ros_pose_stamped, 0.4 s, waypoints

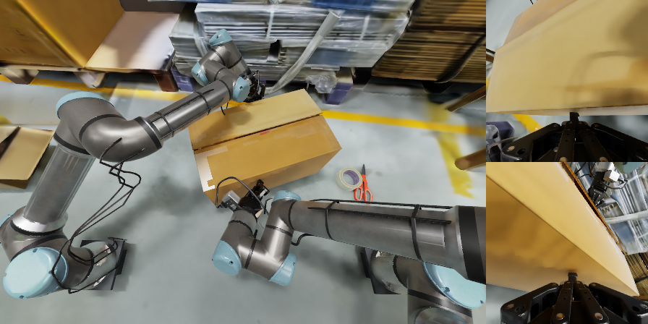R 281 -65 204, 80 -34 -50, 21 -62 76, 0. L 662 -80 207, -24 -54 -81, -28 84 -47, 0. Camera 74 -8 854, 41 1 -91, 1 -100 -1
right_pose: {position: {x: 0.2809, y: -0.0654, z: 0.2036}, orientation: {x: 0.819, y: 0.283, z: 0.372, w: 0.334}}
right_gripper: {position: 0.0002}
left_pose: {position: {x: 0.6615, y: -0.0800, z: 0.2067}, orientation: {x: 0.105, y: -0.945, z: 0.267, w: 0.157}}
left_gripper: {position: 0.0000}

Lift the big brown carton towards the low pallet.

right_pose: {position: {x: 0.2831, y: -0.0646, z: 0.2091}, orientation: {x: 0.819, y: 0.280, z: 0.373, w: 0.333}}
right_gripper: {position: 0.0004}
left_pose: {position: {x: 0.6569, y: -0.0782, z: 0.2136}, orientation: {x: 0.106, y: -0.945, z: 0.268, w: 0.155}}
